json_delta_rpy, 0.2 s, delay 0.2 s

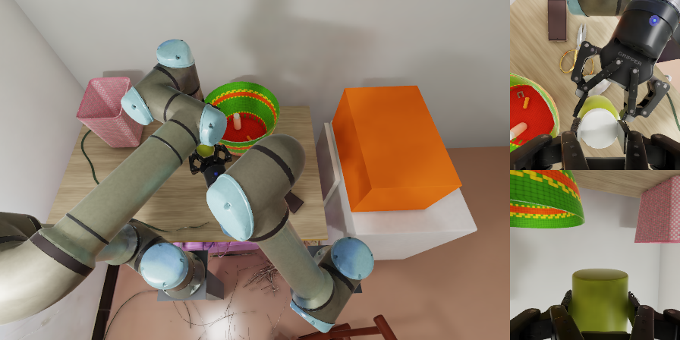R 388 170 333, 94 35 1, -35 94 0, 61. L 384 168 384, 1 0 -100, -73 68 0, 45. Camera -130 3 1082, 48 -1 -88, -4 -100 -1

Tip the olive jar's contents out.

{"right": {"position": {"x": -21.6, "y": -8.0, "z": 2.9}, "grip": 0.86}, "left": {"grip": 0.06}}
